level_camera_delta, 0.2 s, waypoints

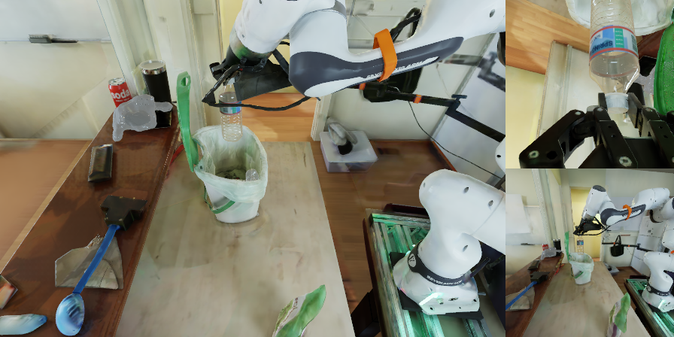R -57 313 655, -31 72 62, -89 1 -46, 29. Camera 726, 0 69 72, 100 0 0

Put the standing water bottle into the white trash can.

R501544502501501503471
